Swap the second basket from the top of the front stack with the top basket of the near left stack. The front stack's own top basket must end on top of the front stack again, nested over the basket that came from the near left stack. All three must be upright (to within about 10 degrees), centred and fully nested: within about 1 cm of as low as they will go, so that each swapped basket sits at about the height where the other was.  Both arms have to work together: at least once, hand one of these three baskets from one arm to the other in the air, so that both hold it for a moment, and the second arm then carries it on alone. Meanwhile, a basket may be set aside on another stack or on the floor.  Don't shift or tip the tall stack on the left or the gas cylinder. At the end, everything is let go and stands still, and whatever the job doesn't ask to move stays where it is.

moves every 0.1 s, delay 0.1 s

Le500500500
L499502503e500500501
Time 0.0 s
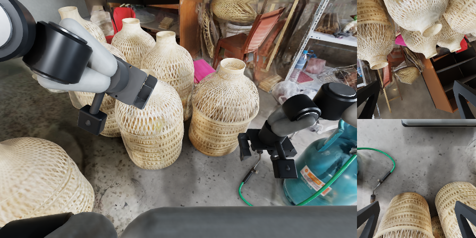C546 R558616319496600499400496498090e621555262 L472559335500563578411464529089e410544248

L498504505498498498500e500498502
L498505508498498498500e499497504
L497505511498497497500e499496505
L497507513498497497500e499495506
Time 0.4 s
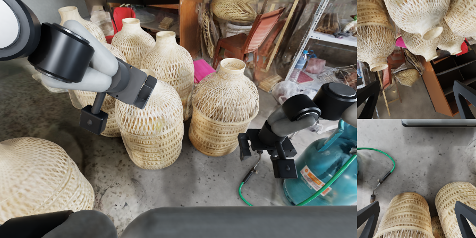C546 R558616319496600499400496498090e621555262 L471561338500565576410466528089e410543249

L497509514498497496500e499494507
L497509515498496496500e499493507
L495508516498495496500e499492508
L493509518498495496500e499492508
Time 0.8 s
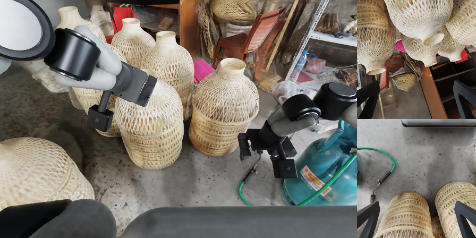C546 R558616319496600499400496498090e621555262 L470566343499568573408471526089e409540252

L494511517497495496500e500491509
L493512517497495496500e500490509
L492514517497494496500e500489509
L491512516498493496500e500488508
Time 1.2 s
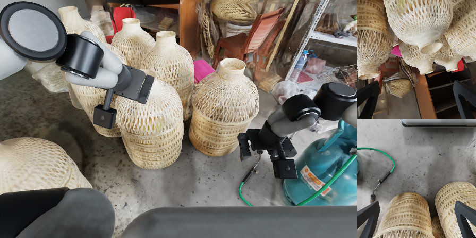C546 R558616319496600499400496498090e621555262 L467572349498572569405478521089e409537255

L492513514498494497500e500487507
L491512513498494497500e500487506
L490512512498493496500e501486505
L489513509498493496500e501486504
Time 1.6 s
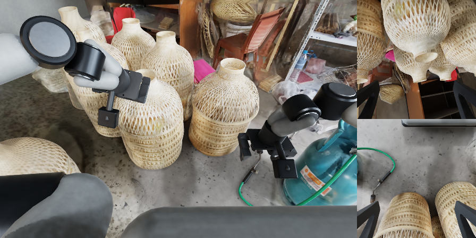C546 R558616319496600499400496498090e621555262 L463580354495576565402483513089e409532258

L489512508498494497500e501486503
L489510507499494497500e501486502
L487512505499493497500e501486501
L487512502499493497500e501487499
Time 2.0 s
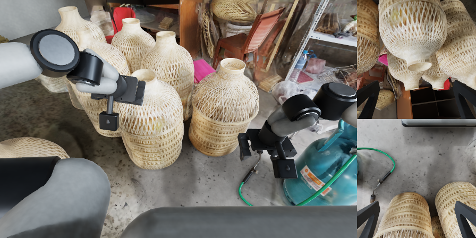C546 R558616319496600499400496498090e621555262 L457588356493579561401489503089e409526259

L489507501500493497500e502487498
L489507499500493497500e502487498
L490507498500494497500e502488497
L489506497500494497500e502488496
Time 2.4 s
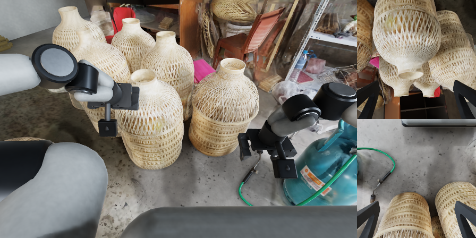C546 R558616319496600499400496498090e621555262 L453593354491581558400493494089e410522258

L490506496500494497500e502489496
L491505495500494498500e502490496
L492504495501494498500e502491495
L493504494501495498500e502492495
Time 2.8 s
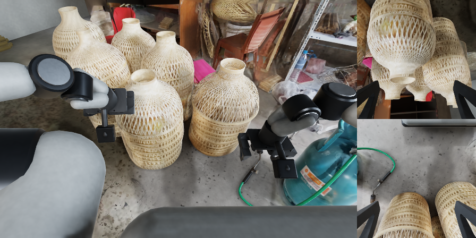C546 R558616319496600499400496498090e621555262 L450596352489582556401496487089e411518257

L494502495501496498500e502492495
L495500496501496498500e502493496
L495502496501496498500e501495496
L497501497501497498500e501497497
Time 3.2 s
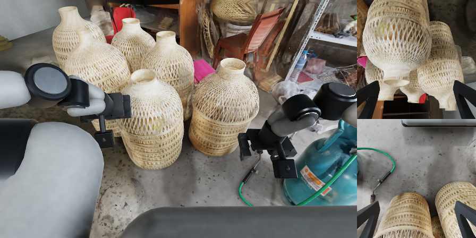C546 R558616319496600499400496498090e621555262 L447598349488582556402498481089e411516255

L498500498e501497498
L499499500e500498499
Le500500500
hold
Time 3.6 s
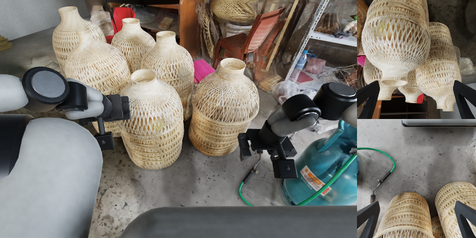C546 R558616319496600499400496498090e621555262 L447598348488582556402500480089e412515254

hold
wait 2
R505496506504501500500 L499500500500499500494
R510492512507503500500 L499500501500499500494
R518486520512505498488 L499500501500499500489
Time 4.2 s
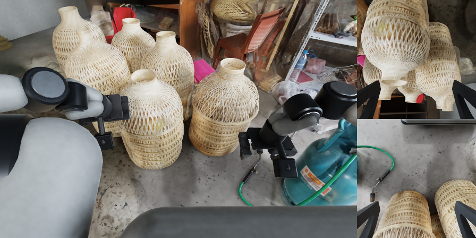C546 R560614322496600504400496500090e622550261 L447598348488582556402500479083e412515254

R522484523514506498488e507449493 L500500500500500500492
R526482527517506497484e502422495 L500500500500500500488
R530480529518506495492 L500500500500500500493e498506498
R532474532520506495486 L499500500500500500489e498507497
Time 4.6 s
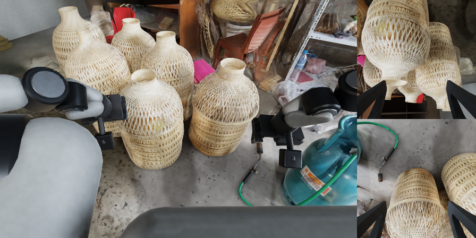C546 R567609332498597524400496508070e623534259 L447599348488582556402500479070e412515253

R531473534520507495491 L500498502500500500493
R527478528517506495487 L500497502500500501489
R522478528516505496493 L500501499499500500493
R516484520512504497492 L501503498499500499488
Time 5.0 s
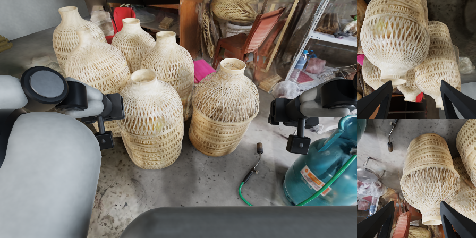C546 R580599346508586550402499517050e620516256 L447598348487582557402500479054e411516253

R512488514509503498500 L500501499500500500492
R505495506504501499500
R501498501
R499499500
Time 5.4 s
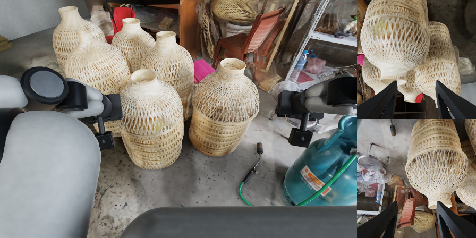C546 R583596349511582556402500520046e619514255 L447598348488582556402500479046e411517253

hold
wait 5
B505498502
B509496503
B514495504
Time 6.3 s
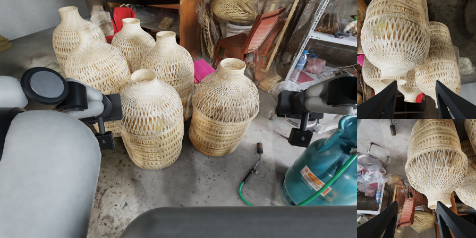C546 R583596350511582556402500520046e619514255 L447598348488582556402500479046e411517253

B517493505
B518492505
B518492505
B518492505
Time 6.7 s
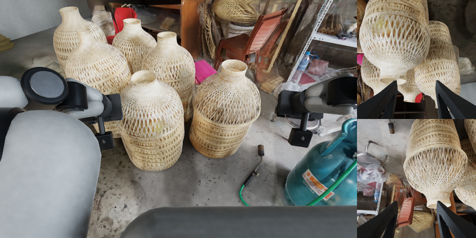C545 R578596349510582557402500519046e616514255 L442599346487582556403500477046e408517250

B518492505
B518492505
B518492505
B518492505
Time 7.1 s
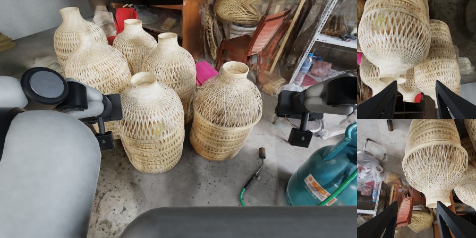C545 R583595350512582556402500520046e619512255 L447597350488582556402500479046e410515255

B518492505
B518492505
B518492505
B518492505
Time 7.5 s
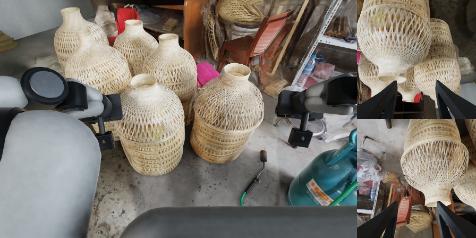C546 R583595352511582556402500519046e620513257 L447597350487582556402500478046e412516255

B518492505
B518492505
B517492505
B517492504
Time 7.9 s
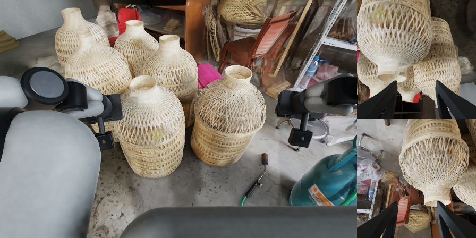C546 R578593354511582556402500520046e614511259 L442596353488582556402500479046e406514258

B517492504
B518492505
B518492505
B518492505
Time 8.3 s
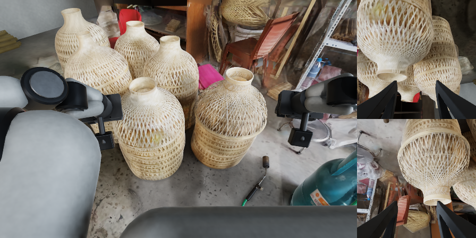C546 R582597349511582556402500519046e619515255 L446600347487582556402500478046e411518252

B518492505
B518492505
B518492505
B518492505
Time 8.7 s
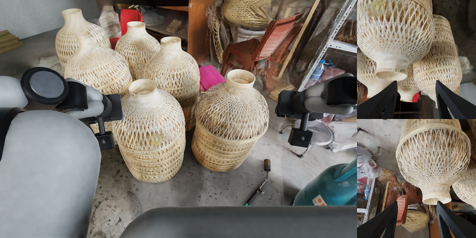C546 R581593349512582556402500521046e617510254 L445595349488582556402500480046e409513254

B518492505
B518492505
B518492505
B518492505
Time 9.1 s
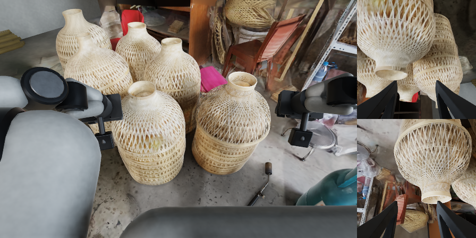C545 R580598358511582557402500519046e618516264 L444601355487582556403500478046e410519260

B518492504
B518492505
B518492505
B517492505
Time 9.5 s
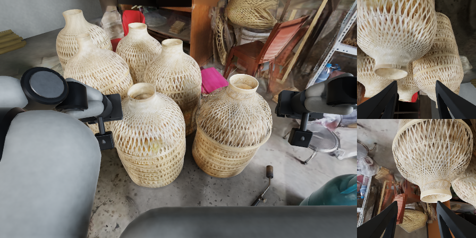C546 R580594351511582556402500520046e616511257 L444596350488582556402500479046e408514255

B517492505
B517492505
B518492505
B518492505
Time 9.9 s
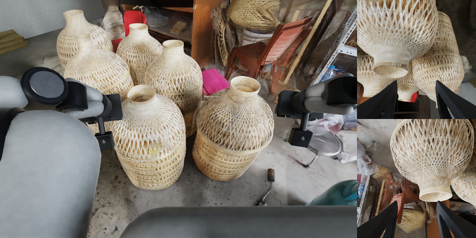C546 R582594350512582556402500521046e618512255 L446597350488582556402500480046e410515255

B518492505
B518492505
B518492504
B518492504
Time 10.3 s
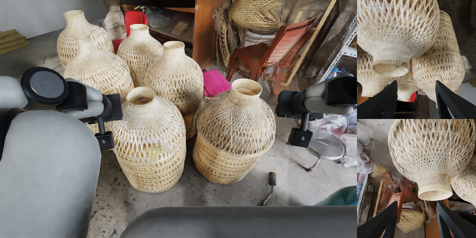C546 R583594349512582556402500520046e619512254 L447597349488582556402500479046e411515254

B518492505
B518492505
B518492505
B518492505
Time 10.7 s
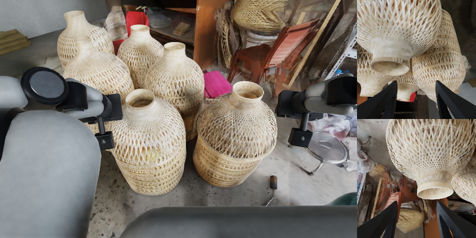C546 R581596352511582556402500520046e618514257 L446598350488582556402500478046e410517255

B518492505
B517492505
B517492505
B517492505
